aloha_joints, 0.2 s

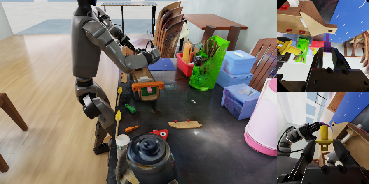R joints -43 -37 15 14 90 75 27, 249 -6 167, 2 98 -19, 28 -19 -94, 44. L joints -82 81 -98 -46 67 6 -53, 265 109 162, 67 -18 -72, 16 98 -10, 19. Camera -124 -886 519, 33 78 -54, 92 -39 0
[-1.430, 1.417, -1.711, -0.797, 1.175, 0.106, -0.933, 0.24, -0.749, -0.653, 0.267, 0.241, 1.574, 1.310, 0.468, 0.53]

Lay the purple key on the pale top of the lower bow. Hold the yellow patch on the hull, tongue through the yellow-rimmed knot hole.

[-1.418, 1.400, -1.737, -0.767, 1.282, 0.085, -0.944, 0.00, -0.745, -0.624, 0.282, 0.247, 1.583, 1.320, 0.559, 0.00]
